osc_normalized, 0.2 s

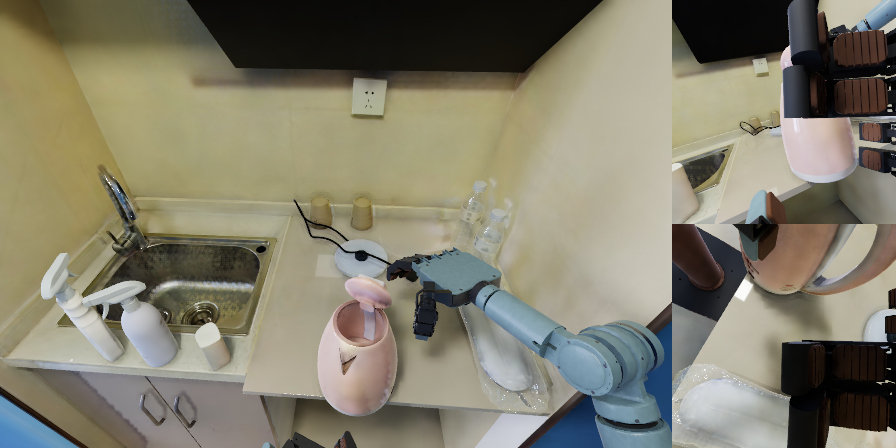R 433 -161 167, -22 6 -97, -98 2 22, 125, tips -79 -50 122, -117 -192 103, -91 -201 101, -14 -81 61, 6 -92 53. L 225 60 111, 97 15 -17, 17 -98 8, 94, tips -76 62 115, -96 168 113, -72 181 110, -12 82 60, 8 92 53. Base. Camera 57 1 685, 78 0 -63, 0 -100 0

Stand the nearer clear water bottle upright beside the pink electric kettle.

[-0.007, -0.046, 0.048, -0.001, 0.007, -0.049, -0.73, 0.000, 0.000, 0.000, 0.000, 0.000, 0.000, 0.000, 0.000, 0.000, 0.000, 0.000, 0.000, 0.000, 0.000, 0.000, 0.000, 0.000, 0.000, 0.000, 0.000, 0.000, -0.31, 0.000, 0.000, 0.000, 0.000, 0.000, 0.000, 0.000, 0.000, 0.000, 0.000, 0.000, 0.000, 0.000, 0.000, 0.000, 0.000, 0.000, 0.000]
